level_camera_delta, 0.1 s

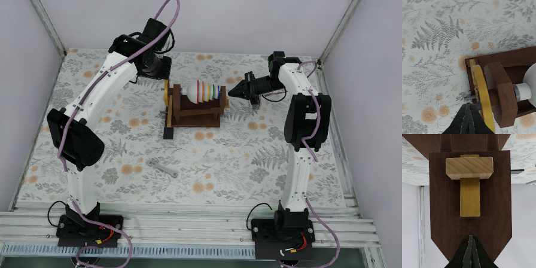R 133 812 629, -90 44 1, -1 0 -100, 0. L -113 707 630, 9 85 53, 98 0 -18, 0. Camera 956, 3 87 49, 100 -3 0

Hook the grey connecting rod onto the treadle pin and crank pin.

R498504500500500500500 L500500500500500500500
